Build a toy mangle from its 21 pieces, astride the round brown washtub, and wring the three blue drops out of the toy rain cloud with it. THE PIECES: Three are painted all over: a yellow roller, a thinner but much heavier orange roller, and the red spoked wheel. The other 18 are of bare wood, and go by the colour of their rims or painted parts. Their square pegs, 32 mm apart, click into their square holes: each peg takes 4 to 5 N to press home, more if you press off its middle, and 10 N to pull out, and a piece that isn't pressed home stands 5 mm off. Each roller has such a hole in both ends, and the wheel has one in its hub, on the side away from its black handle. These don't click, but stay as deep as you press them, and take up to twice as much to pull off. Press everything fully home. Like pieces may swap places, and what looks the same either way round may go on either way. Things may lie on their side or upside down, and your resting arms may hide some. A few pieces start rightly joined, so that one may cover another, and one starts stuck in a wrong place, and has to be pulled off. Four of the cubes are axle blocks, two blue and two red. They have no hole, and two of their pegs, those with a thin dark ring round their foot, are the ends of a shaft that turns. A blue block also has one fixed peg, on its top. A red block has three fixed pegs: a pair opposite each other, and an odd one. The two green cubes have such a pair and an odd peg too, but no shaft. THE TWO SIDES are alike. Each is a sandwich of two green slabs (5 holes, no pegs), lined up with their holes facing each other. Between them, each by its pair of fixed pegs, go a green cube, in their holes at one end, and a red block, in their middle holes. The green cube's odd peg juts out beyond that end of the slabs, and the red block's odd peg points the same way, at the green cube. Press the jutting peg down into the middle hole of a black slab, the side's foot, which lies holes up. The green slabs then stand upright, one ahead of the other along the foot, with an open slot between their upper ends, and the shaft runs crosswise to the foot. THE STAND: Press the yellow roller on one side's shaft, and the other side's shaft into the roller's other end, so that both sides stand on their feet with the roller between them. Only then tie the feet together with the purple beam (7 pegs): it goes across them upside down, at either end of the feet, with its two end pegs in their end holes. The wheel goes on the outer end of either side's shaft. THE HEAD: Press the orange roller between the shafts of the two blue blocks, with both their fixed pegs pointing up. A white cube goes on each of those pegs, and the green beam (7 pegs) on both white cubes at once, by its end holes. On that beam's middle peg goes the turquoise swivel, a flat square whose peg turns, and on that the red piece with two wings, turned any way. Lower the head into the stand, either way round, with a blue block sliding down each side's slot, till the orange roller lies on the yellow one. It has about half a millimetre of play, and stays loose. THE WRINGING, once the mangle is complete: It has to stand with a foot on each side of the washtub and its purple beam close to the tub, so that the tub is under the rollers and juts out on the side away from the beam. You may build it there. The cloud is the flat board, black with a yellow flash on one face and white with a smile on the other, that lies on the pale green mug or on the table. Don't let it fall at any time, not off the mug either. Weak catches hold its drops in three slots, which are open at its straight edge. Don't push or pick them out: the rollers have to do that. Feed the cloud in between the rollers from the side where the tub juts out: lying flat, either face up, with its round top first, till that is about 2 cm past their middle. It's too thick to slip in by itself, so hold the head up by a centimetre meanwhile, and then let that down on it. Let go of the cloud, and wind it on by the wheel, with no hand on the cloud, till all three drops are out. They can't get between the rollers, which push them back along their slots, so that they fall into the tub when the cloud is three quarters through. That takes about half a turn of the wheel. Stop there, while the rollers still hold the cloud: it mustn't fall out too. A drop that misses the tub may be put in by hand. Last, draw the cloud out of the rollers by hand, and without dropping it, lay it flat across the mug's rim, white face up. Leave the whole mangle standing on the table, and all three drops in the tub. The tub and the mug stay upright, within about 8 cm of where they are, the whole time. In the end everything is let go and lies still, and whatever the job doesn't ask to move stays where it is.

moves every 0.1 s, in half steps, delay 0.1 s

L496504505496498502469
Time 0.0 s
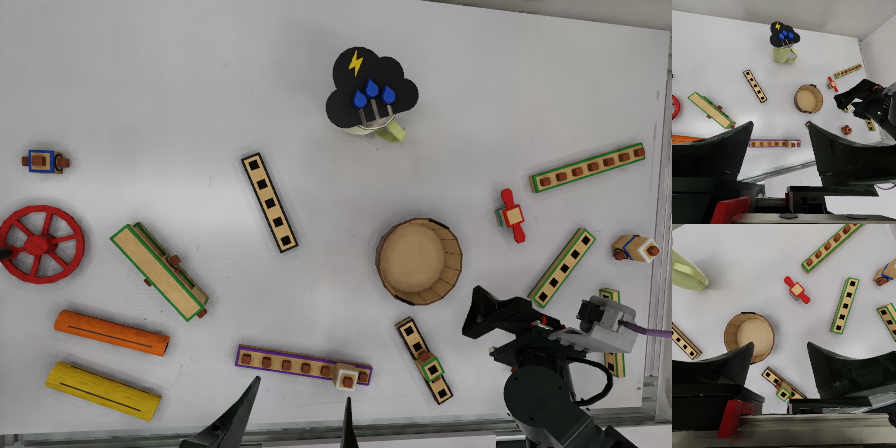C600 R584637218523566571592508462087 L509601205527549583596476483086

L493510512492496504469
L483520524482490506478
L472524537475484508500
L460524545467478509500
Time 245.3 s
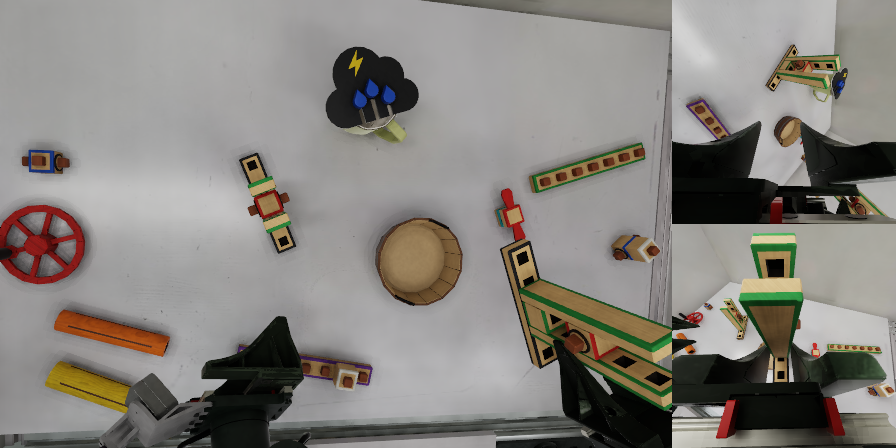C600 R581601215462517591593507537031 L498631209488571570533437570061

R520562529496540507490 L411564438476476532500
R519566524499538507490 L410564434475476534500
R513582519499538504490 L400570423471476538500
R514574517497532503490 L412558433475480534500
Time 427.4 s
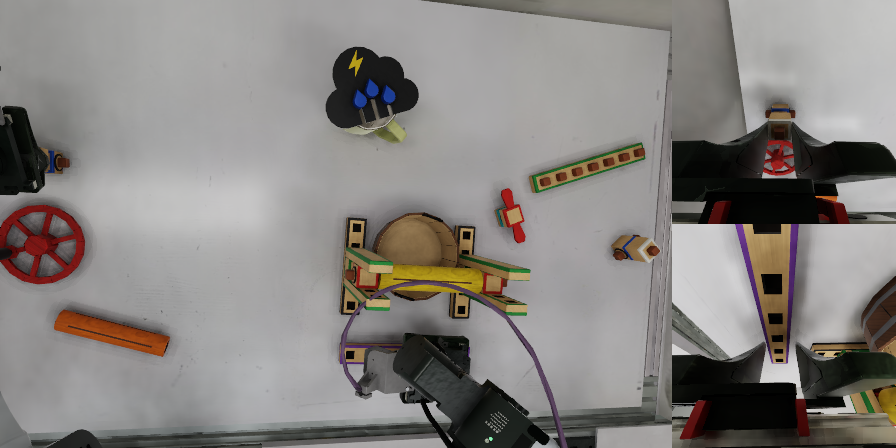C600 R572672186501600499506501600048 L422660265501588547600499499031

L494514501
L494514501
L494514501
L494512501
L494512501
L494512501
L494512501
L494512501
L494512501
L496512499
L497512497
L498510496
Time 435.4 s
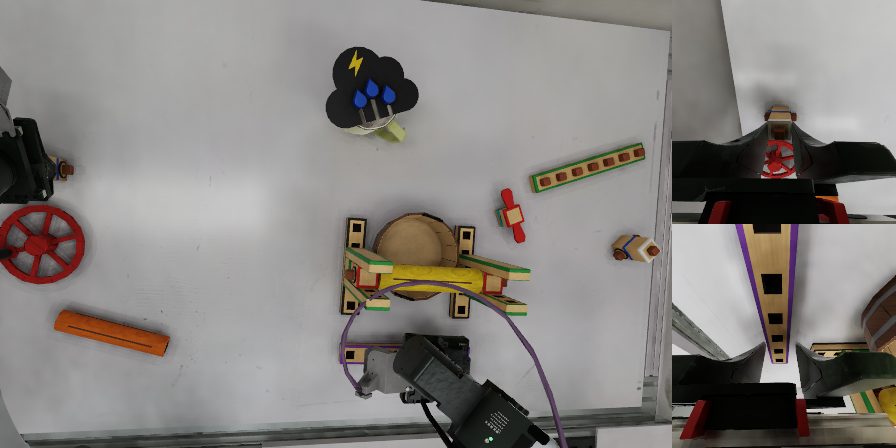C600 R572672186501600499506501600048 L424663263502588548600499499031

L519594446465498489490
L519592446466498491490
L512570463475498493490
L506546479484500497490
L503532490490500500490
L500518500494500501490
L499508504499500502490
L495498509500500503490
L496500507
L496500507
L496500507
L496500507
L496500507
L496500507
L495500509
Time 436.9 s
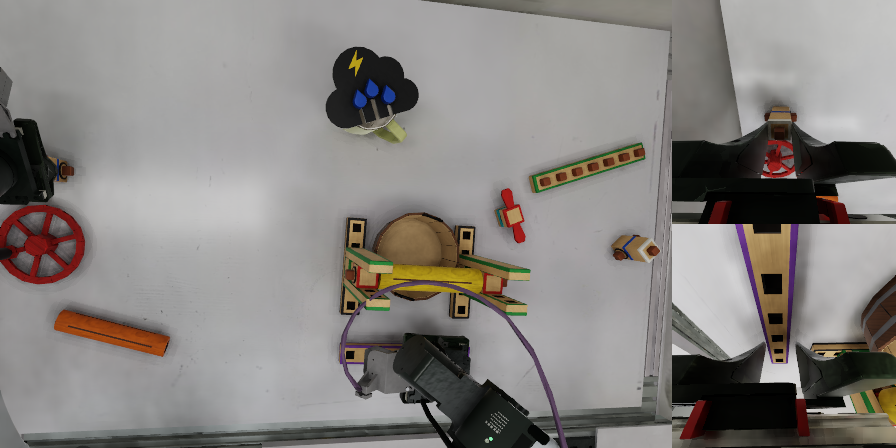C600 R572672186501600499506501600048 L424663262502588547600498499031

L495500509
L495500509
L495500509
L495500509
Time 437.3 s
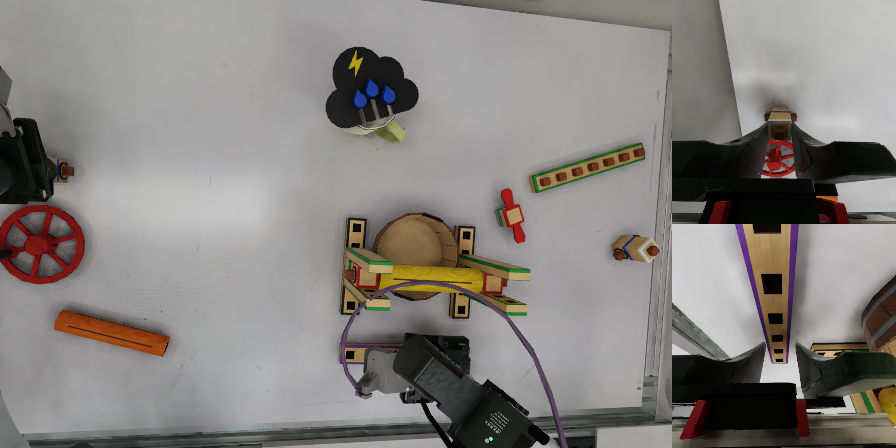C600 R572672186501600499506501600048 L424663262502588547600498499031

L495500509
L495500509
R500490500 L495500509505500504516
R498482499 L495500509505500504516
R503464500501500506500 L495500509504500501514
R503444503503500513500 L498494509
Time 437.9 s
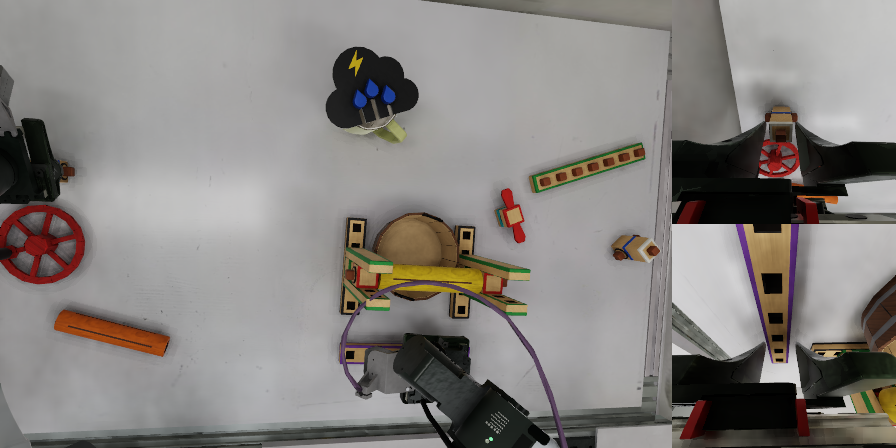C600 R573672186501600499506501600048 L424664262501589546600499499045

R510444503504500529500 L498490509506500502500
R517452501503500544500 L497488510507500501500
R524474493499496551500 L495472503509500502500
R518490494500494557500 L494460498507500501500
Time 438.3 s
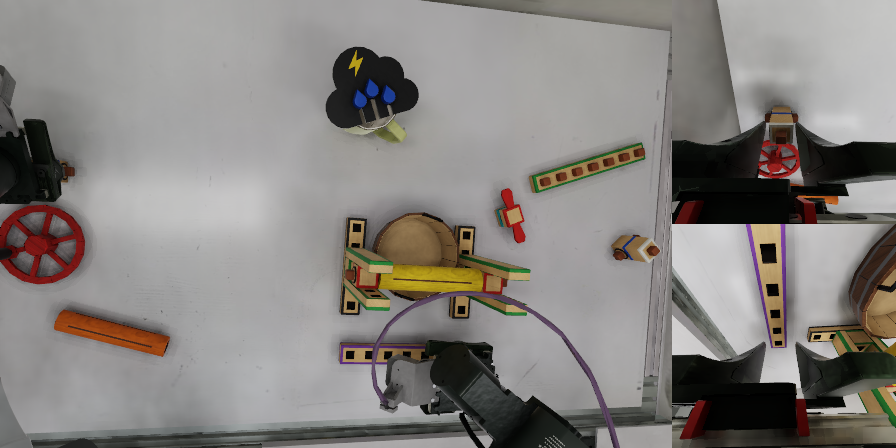C600 R577663186488599502509499600048 L423665262501589545600499499045

R501496498503490557500 L496432486507502501500
R493494502504490558500 L497406475507502501500
R483492504505488551500 L497392475509504502500
R485492506507488552500 L520386472513518500500
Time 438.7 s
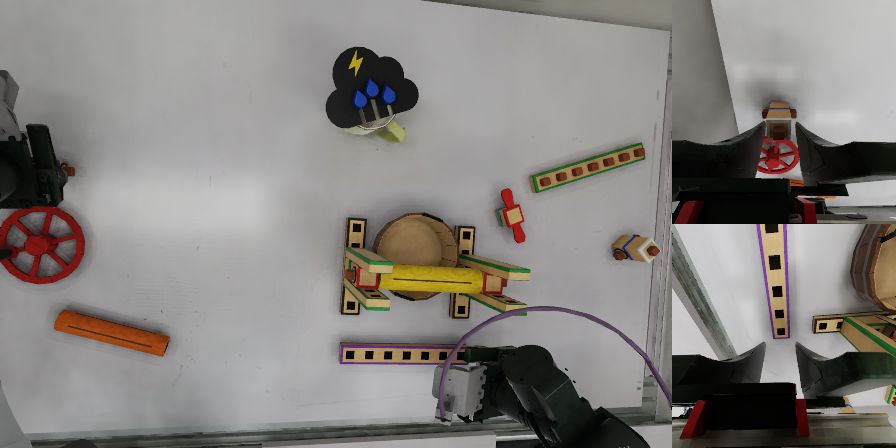C600 R583662184466594503512501599048 L424664259503591542600497500045

R487494503507488555500 L547392471514534499500
R487496503504488545500 L549414475512534495500
R489494504506488549500 L571444470509542489500
R489494504508486556500 L586472464506548487500
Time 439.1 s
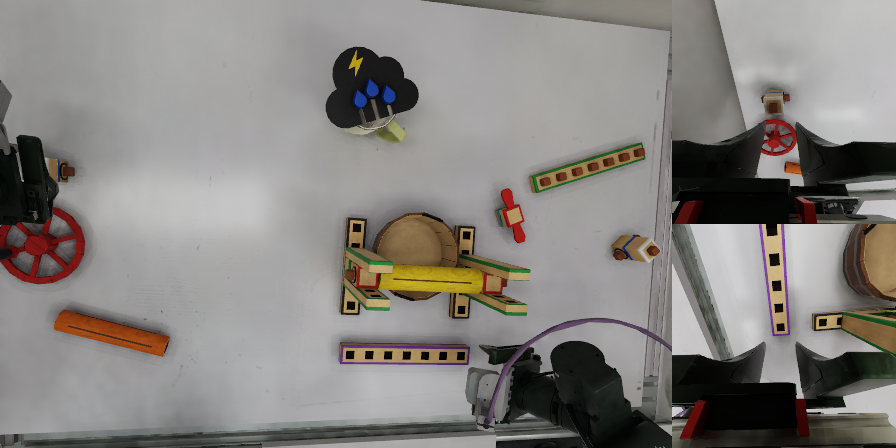C600 R586662184448585504512502599048 L427653256506590544599498490045

R490498500506488546500 L577480470505540488500
R493498499508488550500 L582476469509544486500
R487496503511486556500 L588468474514548486500
R489498501509488549500 L576466477514540486500
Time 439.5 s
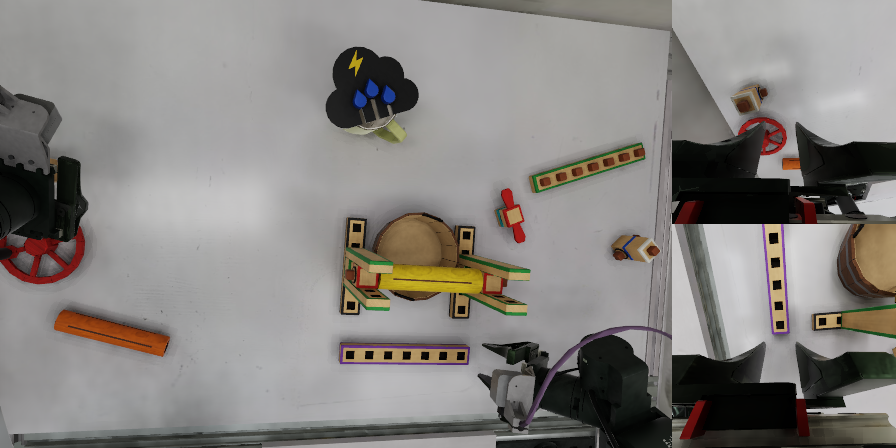C600 R588663184433574505511503599048 L437656251518591538596492473045

R493502499508488550500 L578466474515542484500
R490502500510486554500 L582470472517546483500
R490504497508488548500 L574474473515540484500
R494502495507490545500 L582476469517542483500
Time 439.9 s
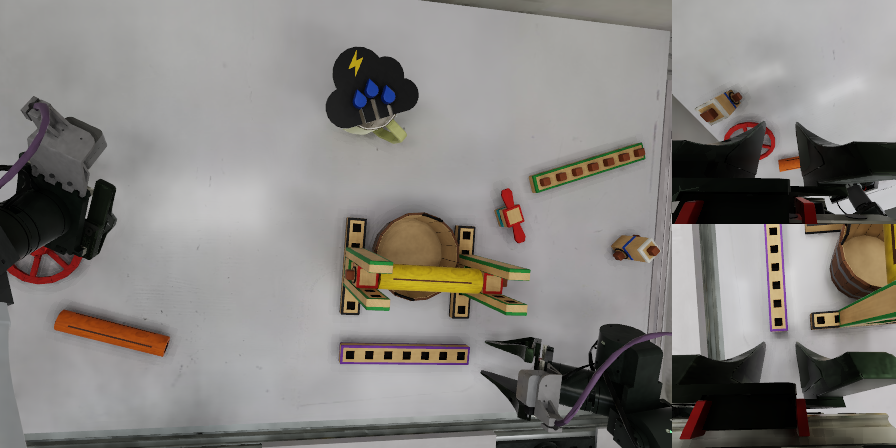C600 R591665185420560507511504599048 L446657246529589534589487457045

R488494495512488546500 L588474469519544480500
R488494495508490540500 L578474471518540481500
R491496492505494535500 L581472471522542479500
R486490491503494531500 L586474467523544478500
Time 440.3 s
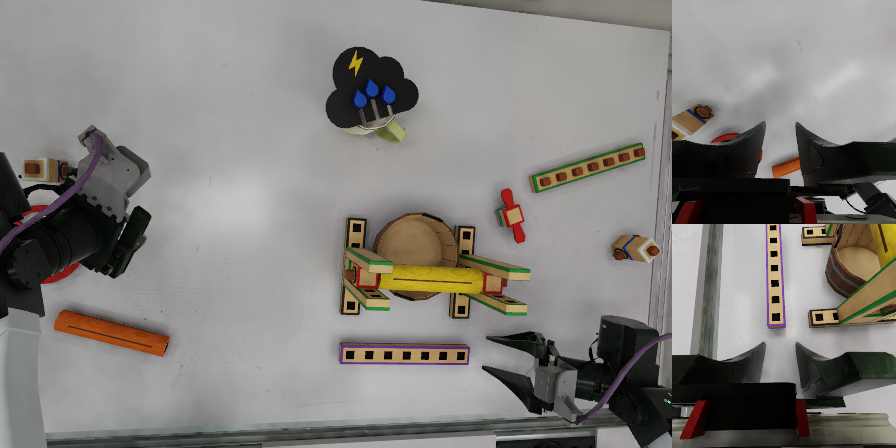C600 R593667185412548507509501600048 L456659241540587529579483441045

R486488491501496527500 L579476467521538478500
R489490491498496524500 L583474465522538477500
R487488494499498520500 L581474468525538476500
R488486495498498519500 L579476464523536475500
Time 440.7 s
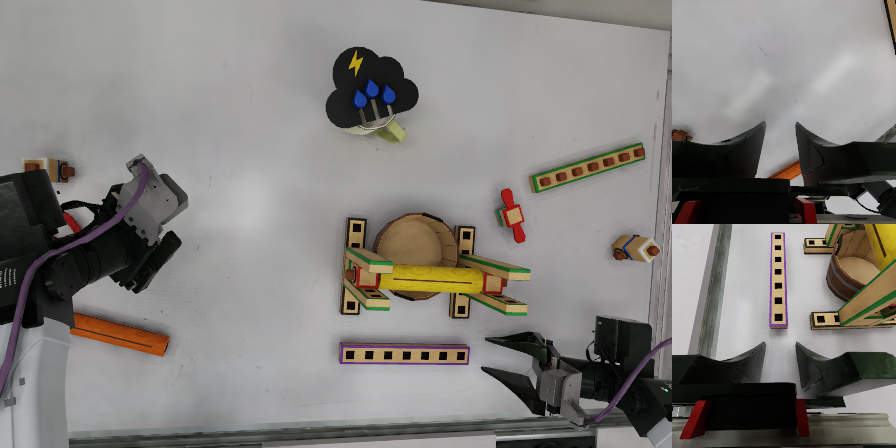C600 R593667184409541506507500600048 L465661235551583523567479429045

R487486500497500516500 L572472469525532476500
R490486500496500515500 L563470477523528478500
R490486502496500515500 L558470480522524479500
R490488502496500515500 L551470482519520480500
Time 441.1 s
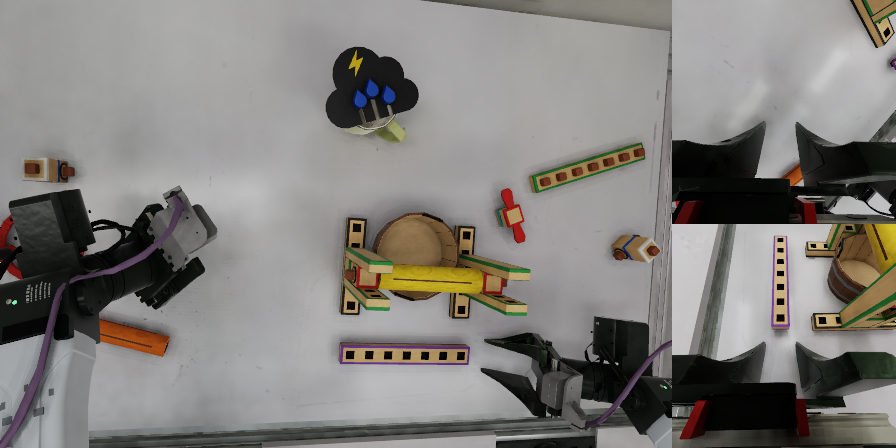C600 R593667184409540505505499600048 L473662230559579518555478419045

R489488504497502513500 L544472484518516481500
R489486507497502513500 L541472485517514483500
R489484507497502513500 L539470488517512483500
R489484507497502513500 L539470488517512483500
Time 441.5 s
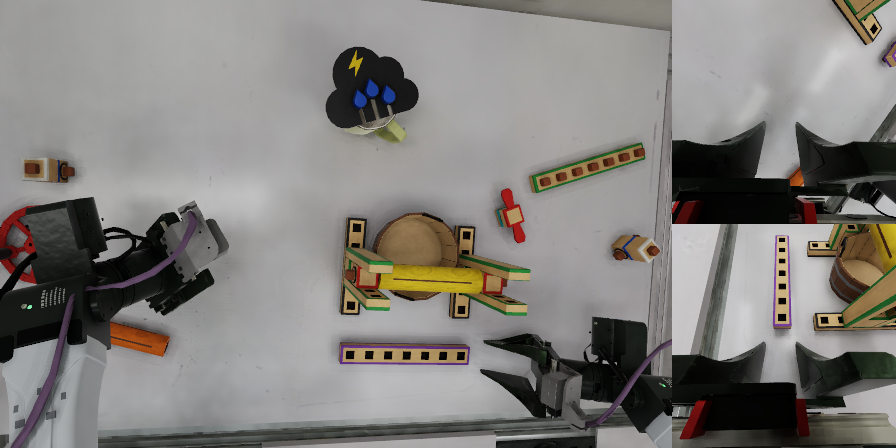C600 R593668183408540505505500600048 L477663227563576516549478415045

R489484507498502512500 L533468491515510484500
R489484507497502513500 L524470496513506487500
R489484507498502512500 L517468501512502489500
R489484507498502512500 L516468503512502489500
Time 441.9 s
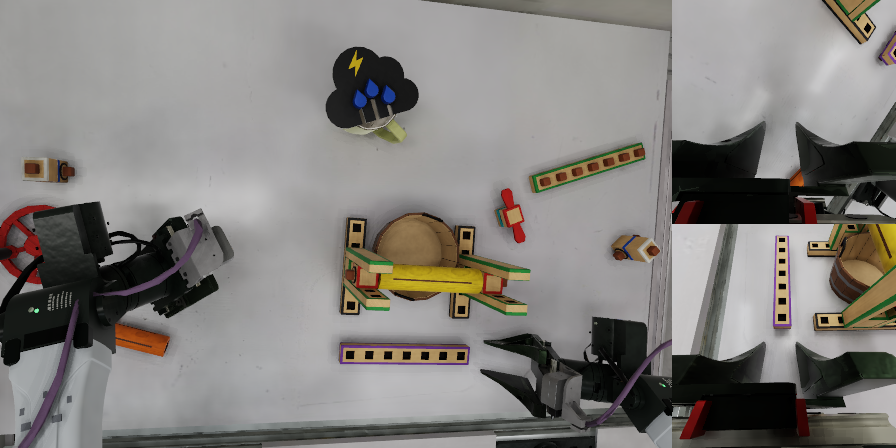C600 R593667183408540505505500600048 L478663227564575516546479414045

R489484507498502512500 L517468501512502489500
R489484507498502512500 L517468501510502488500
R489484507498502512500 L517468501510502488500
R492486506498502512500 L517468501510502488500
R492490506498500509500 L517468501510502488500
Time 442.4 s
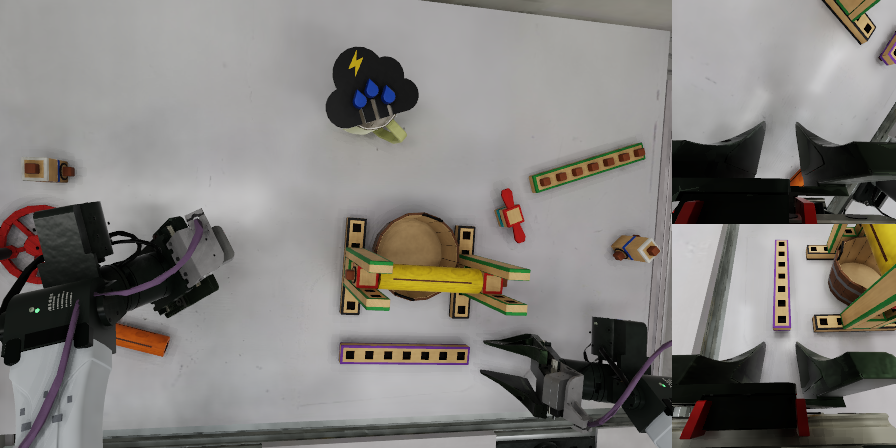C600 R592667183407537505506500600048 L478663227564575516546479414045

R496494505 L517468501510502488500
L514470501510502490500
L511476499509502492500
L507488498504500495500
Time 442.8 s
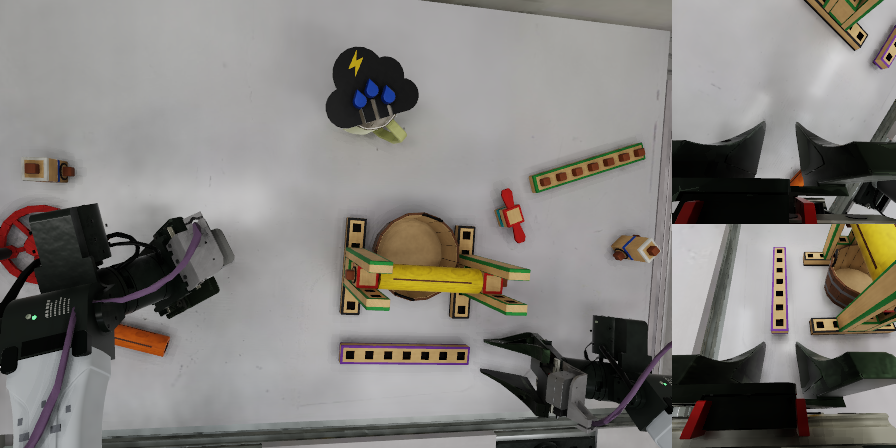C600 R591665184407535506506500600048 L480659228567572518545481413045

L505500494
L502504494
L502504494
L502504494
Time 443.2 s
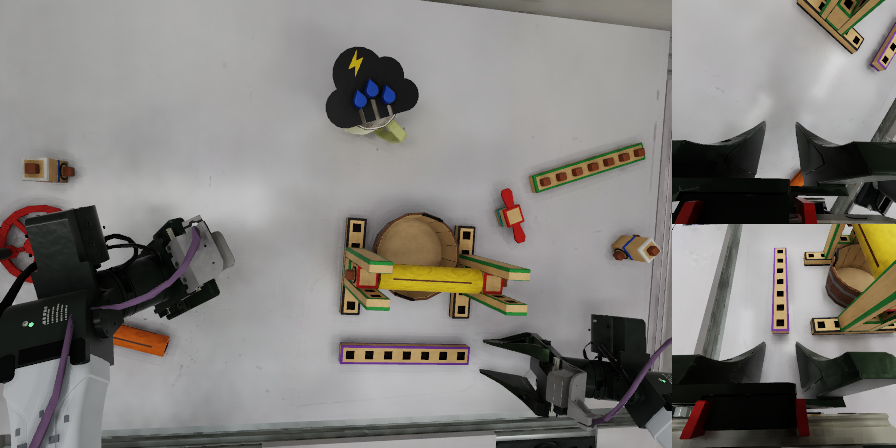C600 R591666184406535505506501600048 L480658228567572519544482412045

L502506494
L502504494
L502504494
L502504494
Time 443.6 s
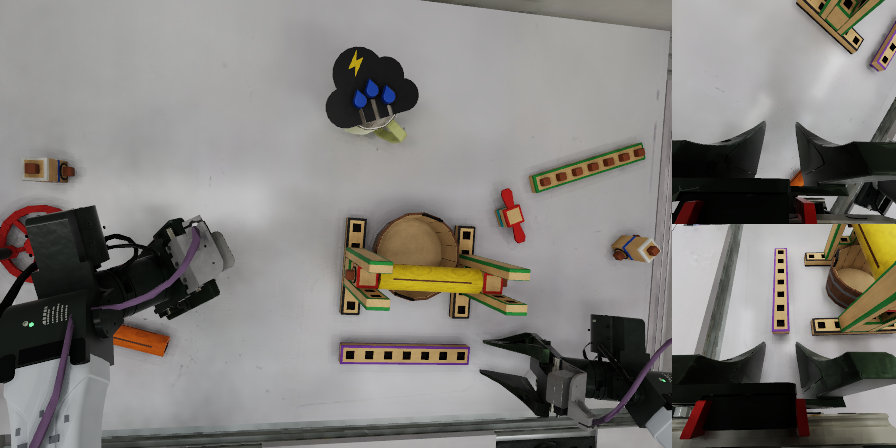C600 R591666184406535505506501600048 L480658228567571519544482412045

L502504494
L502504494
L524508473502510491500
L548512454507520485500
L562512447510526482500
L569506448516530480500
L573502451521532478500
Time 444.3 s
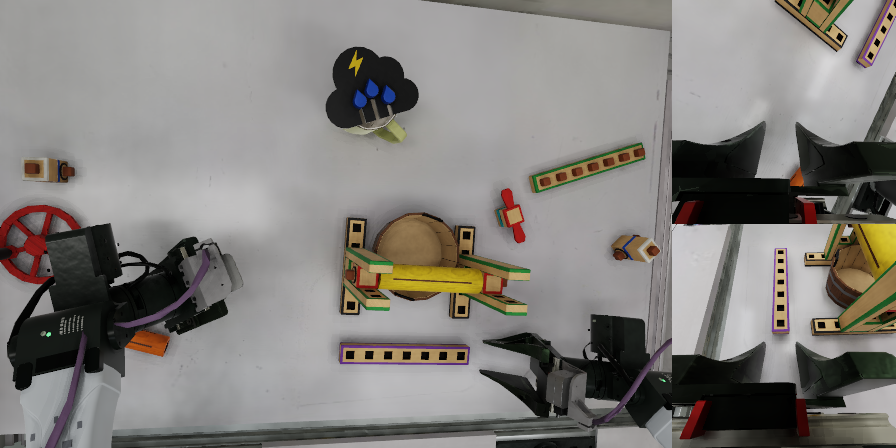C600 R591666184406534505506501600048 L485660220573567515537479410045

L572502447521530478500
L571502445520530475500
L571502445522528474500
L568502445522528474500
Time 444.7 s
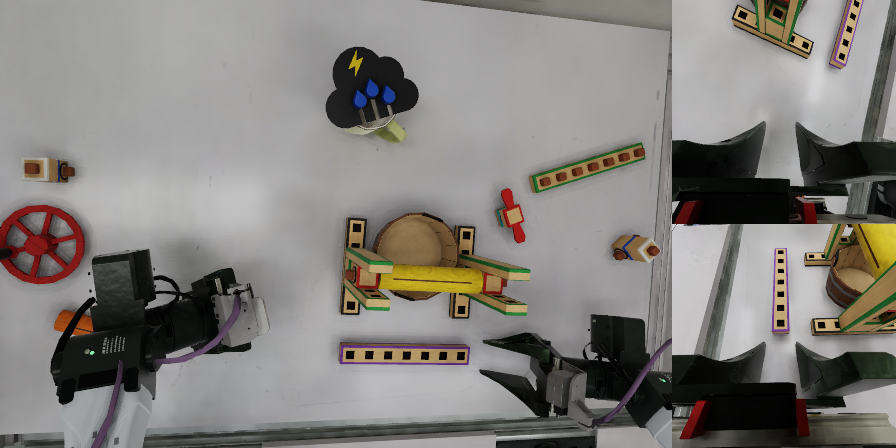C600 R591666184406534505506501600048 L496662211581558508521483404045

L567504444523526475500
L568502442523524475500
L564502444520522475500
L564502447520520475500
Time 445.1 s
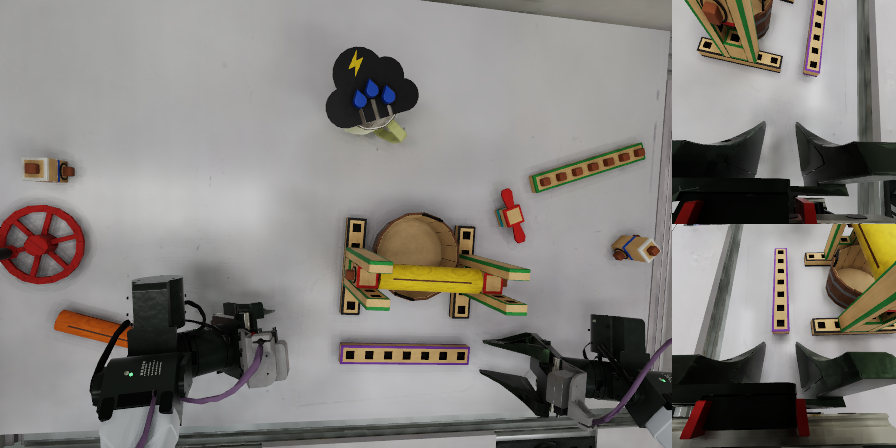C600 R591666184406534505506501600048 L506663200587549501507490401045

L562504453519518477500
L547502468515512481500
L543500479510508485500
L540498489506506487500
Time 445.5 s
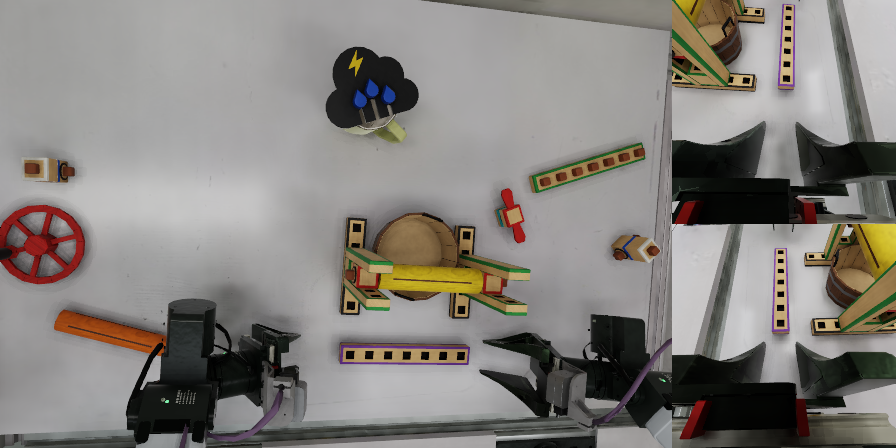C600 R591666184406534505506501600048 L514664191591541495496497400045

L530500491502502488500
L533498491500502490500
L531496494499500492500
L527496496498500493500
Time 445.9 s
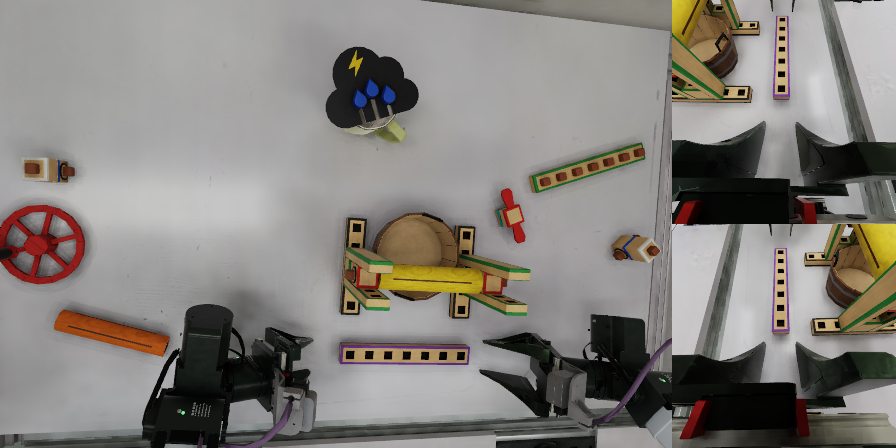C600 R591666184406534505506501600048 L519665189593537494494501400045

L527498499497500495500
L523502503
L520506501
L520506501
